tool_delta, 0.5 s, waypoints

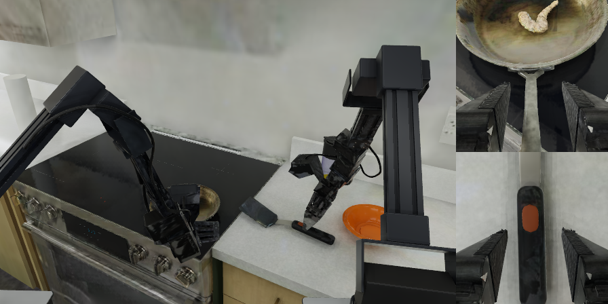R 219 601 740, -33 93 18, 53 2 85, 47. L -101 574 685, -10 48 87, 99 1 11, 46. Camera 639, 0 46 89, 100 0 0

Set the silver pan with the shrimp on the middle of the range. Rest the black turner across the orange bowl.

R503499517500500500501 L484496520502499500499
